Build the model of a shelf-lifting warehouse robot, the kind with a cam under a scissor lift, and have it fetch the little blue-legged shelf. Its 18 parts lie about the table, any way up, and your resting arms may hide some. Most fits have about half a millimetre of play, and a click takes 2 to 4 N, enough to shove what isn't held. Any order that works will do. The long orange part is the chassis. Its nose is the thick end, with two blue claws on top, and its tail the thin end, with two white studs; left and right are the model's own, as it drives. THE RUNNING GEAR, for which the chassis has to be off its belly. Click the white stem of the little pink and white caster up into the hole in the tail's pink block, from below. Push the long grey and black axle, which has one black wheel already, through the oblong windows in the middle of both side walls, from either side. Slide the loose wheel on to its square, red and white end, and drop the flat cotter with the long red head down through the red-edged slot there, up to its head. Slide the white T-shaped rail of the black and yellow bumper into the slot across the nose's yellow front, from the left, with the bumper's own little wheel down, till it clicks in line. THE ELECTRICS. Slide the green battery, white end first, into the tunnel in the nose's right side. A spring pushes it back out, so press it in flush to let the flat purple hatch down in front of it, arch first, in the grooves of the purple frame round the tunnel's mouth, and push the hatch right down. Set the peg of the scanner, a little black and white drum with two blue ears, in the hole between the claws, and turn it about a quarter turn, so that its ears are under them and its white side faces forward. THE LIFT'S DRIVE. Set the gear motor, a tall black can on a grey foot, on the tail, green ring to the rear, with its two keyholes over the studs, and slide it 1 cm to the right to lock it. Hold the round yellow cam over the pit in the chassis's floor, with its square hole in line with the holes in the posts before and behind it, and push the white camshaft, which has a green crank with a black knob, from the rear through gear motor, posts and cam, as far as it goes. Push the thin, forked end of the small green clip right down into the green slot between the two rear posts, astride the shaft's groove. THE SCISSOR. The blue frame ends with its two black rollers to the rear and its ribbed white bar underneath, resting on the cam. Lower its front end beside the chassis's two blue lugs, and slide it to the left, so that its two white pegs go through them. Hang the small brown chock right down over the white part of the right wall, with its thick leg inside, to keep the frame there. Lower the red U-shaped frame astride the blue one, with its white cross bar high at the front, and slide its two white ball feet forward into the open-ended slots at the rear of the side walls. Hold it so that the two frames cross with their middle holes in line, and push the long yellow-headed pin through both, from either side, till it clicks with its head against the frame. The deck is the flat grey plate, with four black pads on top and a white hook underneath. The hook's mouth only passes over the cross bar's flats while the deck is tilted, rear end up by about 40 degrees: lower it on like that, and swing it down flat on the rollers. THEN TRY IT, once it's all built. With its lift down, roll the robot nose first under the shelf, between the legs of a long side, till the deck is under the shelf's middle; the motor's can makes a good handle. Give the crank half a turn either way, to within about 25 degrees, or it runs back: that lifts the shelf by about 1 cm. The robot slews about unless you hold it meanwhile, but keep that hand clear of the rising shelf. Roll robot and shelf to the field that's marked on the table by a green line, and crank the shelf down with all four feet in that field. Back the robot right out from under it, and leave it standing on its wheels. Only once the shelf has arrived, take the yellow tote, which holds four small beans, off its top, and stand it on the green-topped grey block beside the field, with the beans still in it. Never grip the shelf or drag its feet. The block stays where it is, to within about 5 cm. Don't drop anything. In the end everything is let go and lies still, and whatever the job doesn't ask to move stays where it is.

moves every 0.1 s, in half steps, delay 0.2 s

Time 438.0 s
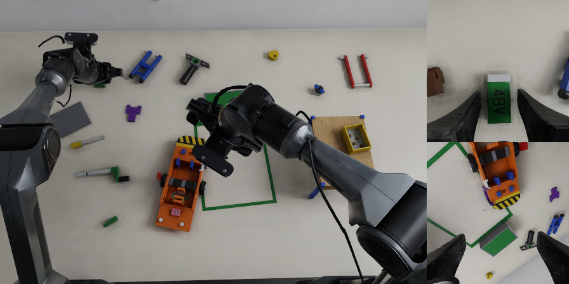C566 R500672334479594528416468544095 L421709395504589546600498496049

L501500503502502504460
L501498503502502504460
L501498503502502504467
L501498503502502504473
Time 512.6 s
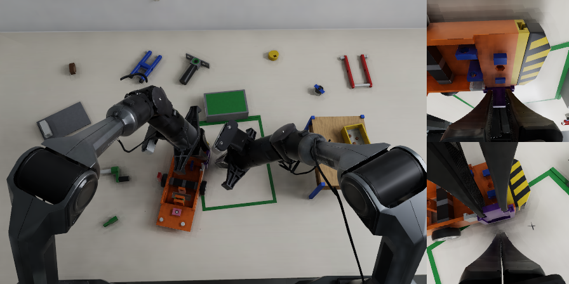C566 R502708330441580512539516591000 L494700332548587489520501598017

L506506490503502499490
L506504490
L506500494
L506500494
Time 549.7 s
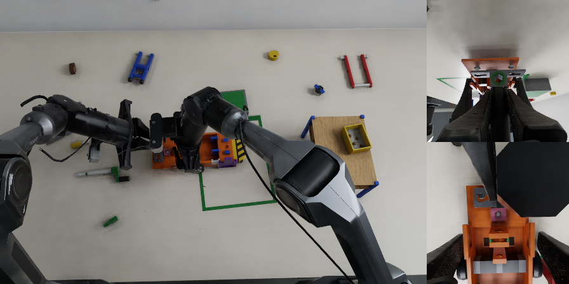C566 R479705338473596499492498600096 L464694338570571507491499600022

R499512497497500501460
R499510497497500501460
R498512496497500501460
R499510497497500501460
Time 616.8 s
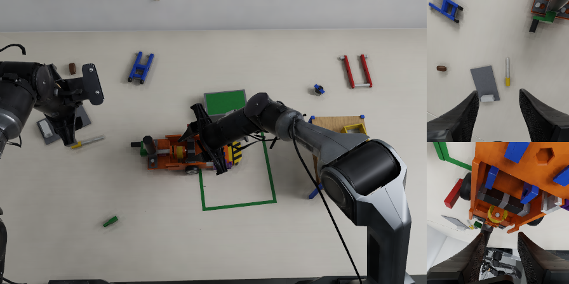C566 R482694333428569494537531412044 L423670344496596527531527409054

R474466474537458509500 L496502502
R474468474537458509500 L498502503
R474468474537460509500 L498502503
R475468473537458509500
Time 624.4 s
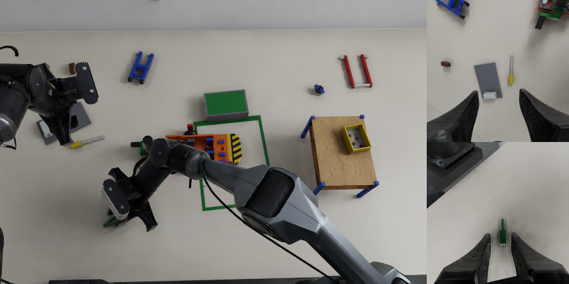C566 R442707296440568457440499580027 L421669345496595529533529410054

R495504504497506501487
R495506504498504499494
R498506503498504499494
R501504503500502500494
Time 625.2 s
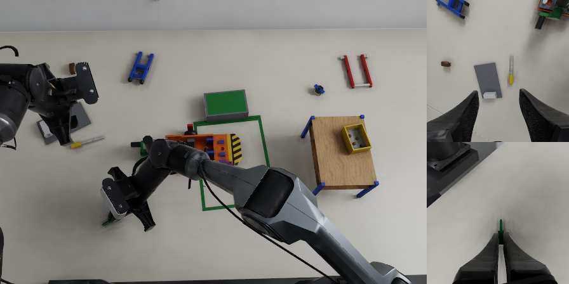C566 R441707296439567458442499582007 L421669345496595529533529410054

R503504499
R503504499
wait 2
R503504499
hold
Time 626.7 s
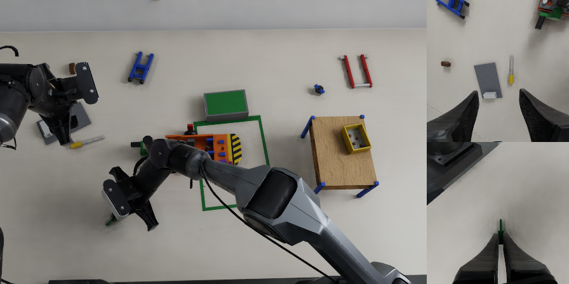C566 R443706296443571460439496579007 L421669345496595529533529410054

R531440526546484491495
R532440532546486491495
R535436535547488492495
R534432540547490492495
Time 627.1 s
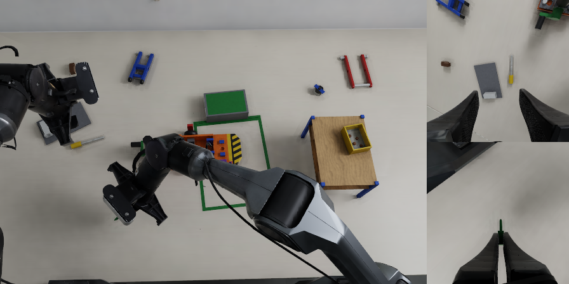C566 R449699299452583471430484570007 L421669345496595529533529410054

R532428543549490493495
R531426545549490493495
R532424548548492494495
R533434549547492492495
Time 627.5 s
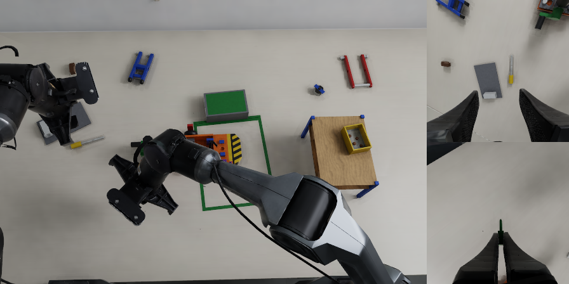C566 R456692304460591489423472557007 L421669345496595529533529410054

R534444552547492489495
R536462553546492486495
R536472553546492483495
R535484554543492480495
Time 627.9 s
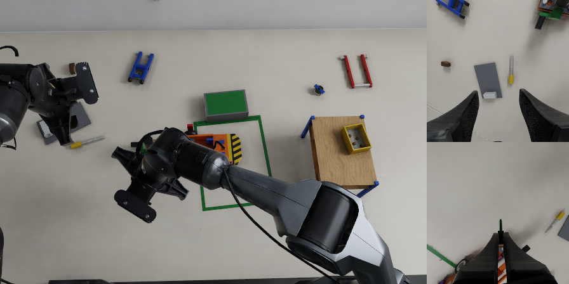C566 R462685311467594510417466543007 L421669345496595529533529410054

R532490555541492479495
R527496555541490479495
R527504552540490478495
R522506551541488476495
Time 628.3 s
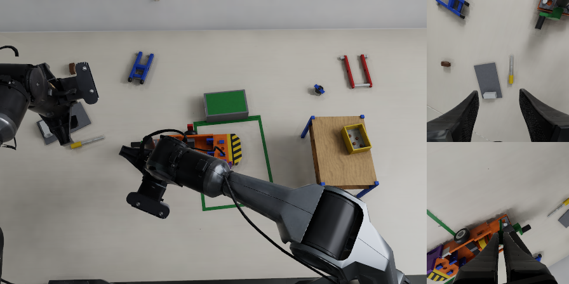C566 R468685319478593529409470530007 L421669345496595529533529410054

R519508549539488475495
R514504549538486477495
R510500549538484477495
R507494546537482478495
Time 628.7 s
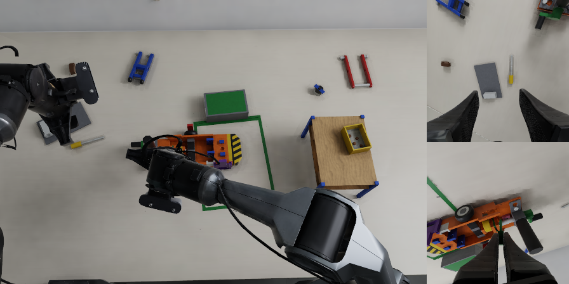C566 R473688326490588546403480516007 L421669345496595529533529410054

R501492543537482478495
R497488531527488486495
R493490526525488490495
R491490523521488492495
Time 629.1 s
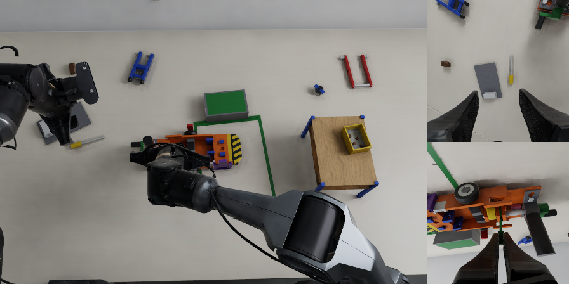C566 R476690332496579561400493503007 L421669345496595529533529410054

R493492519520490494495
R492496514513494498495
R492498509508498503495
R491502506
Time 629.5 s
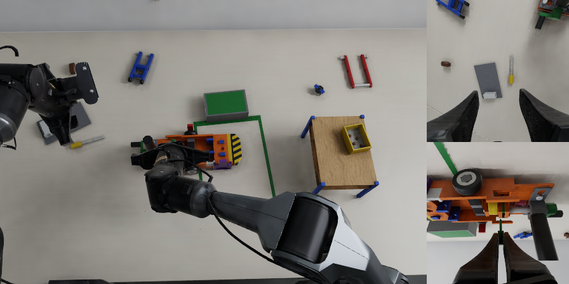C566 R476691335497573568400500495007 L421669345496595529533529410054

R492502505
R492498505
R492492505
R492490505
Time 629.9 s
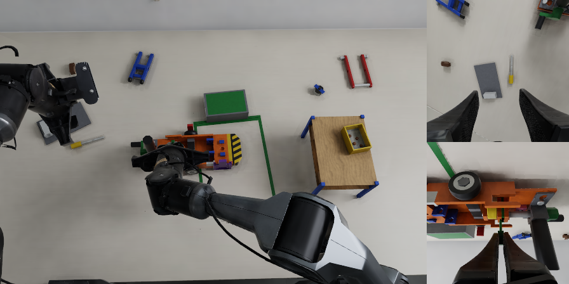C566 R475693335496573569400500494007 L421669345496595529533529410054

R493490503
R493490503
R493490503
R495490504
R495492504
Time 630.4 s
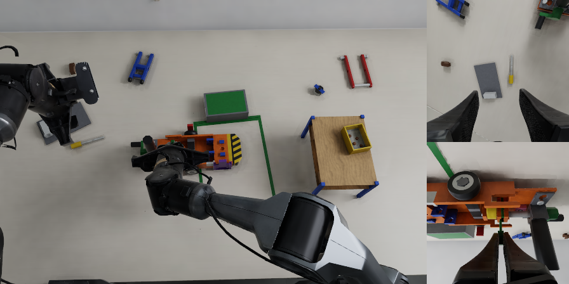C566 R475693335496572569400500494007 L421669345496595529533529410054

R495492504
R496492502
R496494502
R499496502
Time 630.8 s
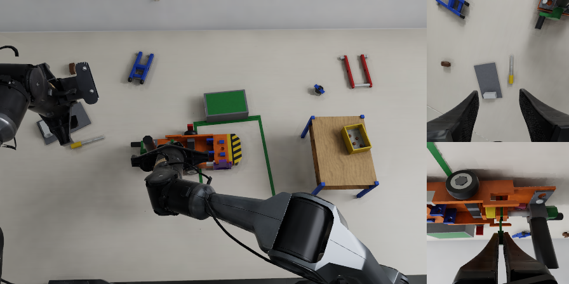C566 R475693336496572570400499494007 L421669345496595529533529410054

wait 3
R500500496501500498495
R500502493502502497495
R500502493
R503502495
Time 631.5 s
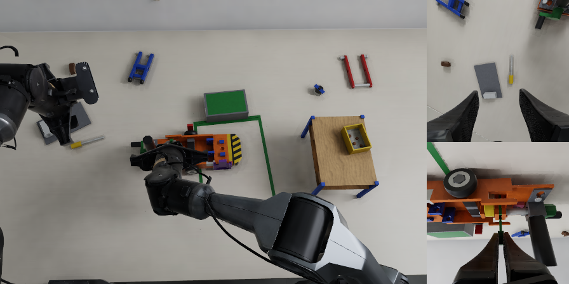C566 R474692336495571570400499494007 L421669345496595529533529410054

R506502499
R507504500
R509504501
R509504501
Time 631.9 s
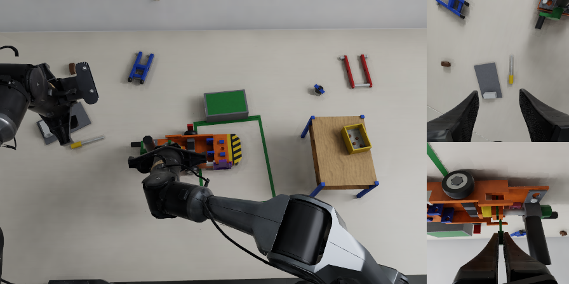C566 R474692335495571570400499494007 L421669345496595529533529410054

R507504500
R504504500
hold
hold
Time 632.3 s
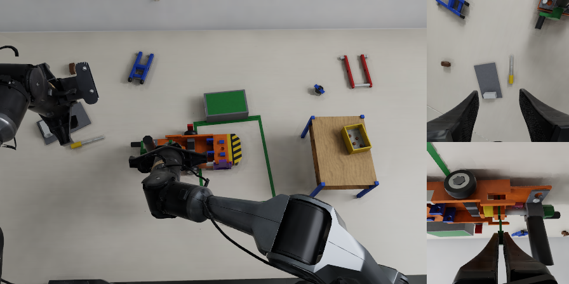C566 R474692335496571570400500495007 L421669345496595529533529410054

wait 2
R500500500
R501502498
R499504497
R499508497
R499510497
R501512498
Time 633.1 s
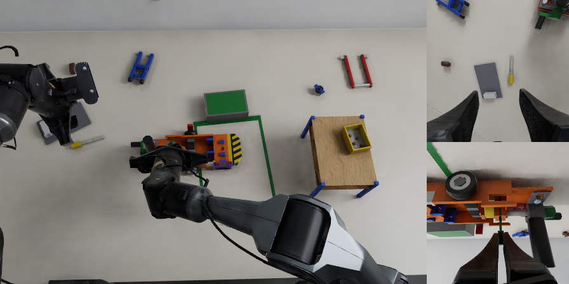C566 R475693335497571571400500495007 L421669345496595529533529410054

R501514498
R501516498
R499514497
R498510499
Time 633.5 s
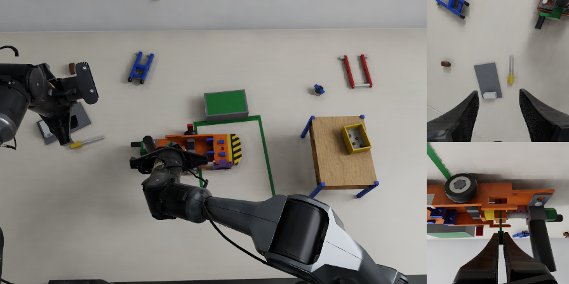C566 R475694335497571571400500496007 L421669345496595529533529410054

R498508499
R498506499
R498506499
R498506499
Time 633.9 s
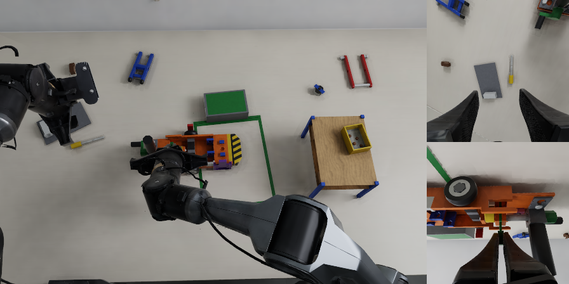C566 R475695335497571571400501496007 L421669345496595529533529410054

R498504499
hold
hold
hold
hold
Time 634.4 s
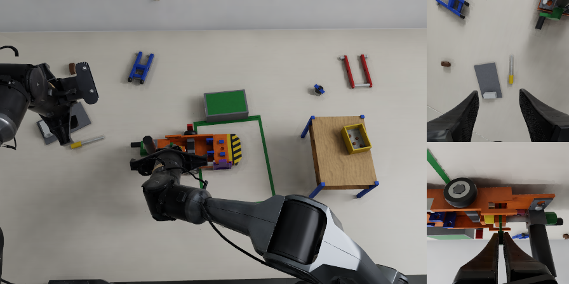C566 R474695334497571571400501495007 L421669345496595529533529410054

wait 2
R500504500
R500506500
R500510500
R502510501
R502510501
R502508501
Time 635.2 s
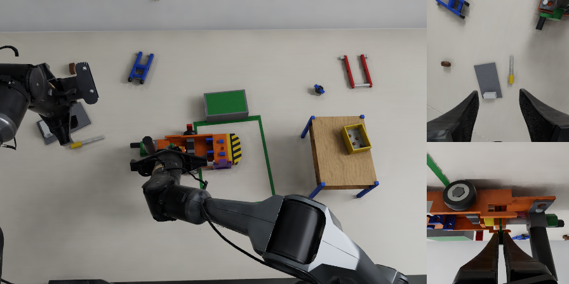C566 R474696334497571570400501495007 L421669345496595529533529410054

R500510500
R500510500
R500506500
R500506500
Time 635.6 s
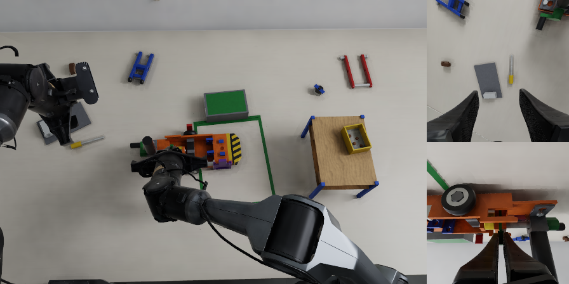C566 R474697334496571570400500495007 L421669345496595529533529410054

R503506499
R503506499
R503506499
R503504499
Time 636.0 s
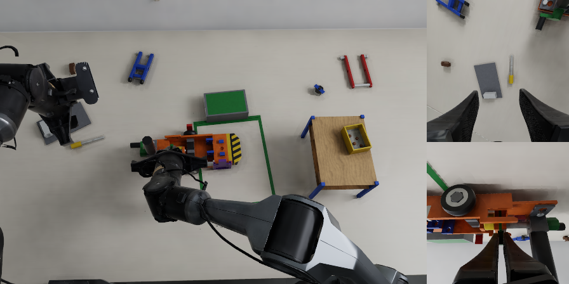C566 R474697334496571571400500495007 L421669345496595529533529410054

R501504498
R501504498
R501504498
R501504498
R501504498
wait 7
R501504498503500499495
R501504498
R502504501500500500495
R502506501494500499495
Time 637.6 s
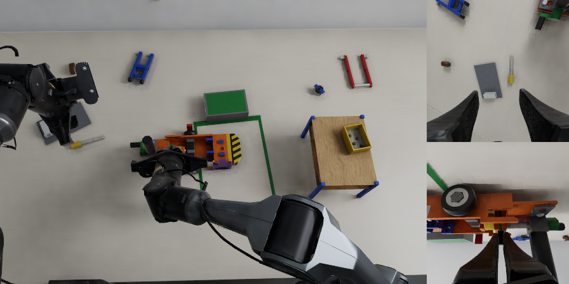C566 R474697334496570571400500495007 L421669345496595529533529410054

R500506500496500500495
R502504501500500500495
R502504501
R502506501
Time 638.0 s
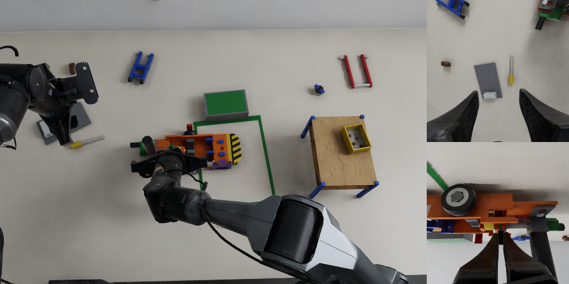C566 R474697334496570571400500494007 L421669345496595529533529410054

R503504499
R503504499
R503504499
R503504499
R503504499
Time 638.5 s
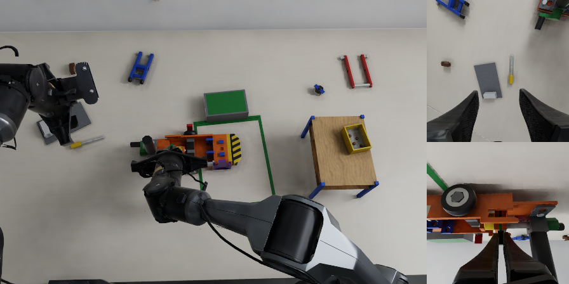C566 R474697335496570571400500495007 L421669345496595529533529410054

R503504499
R503504499
R503504499
R503502499
R503500499
R503498499
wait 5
R500500500500500500516
R498500499500500500516
R499496497500500500512
R497476498
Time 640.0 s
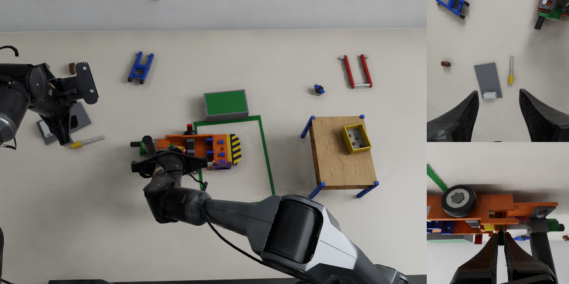C566 R475699334497571571400501495015 L421669345496595529533529410054

R495454481
R497436463
R496438469504500505500
R492446483506498506500
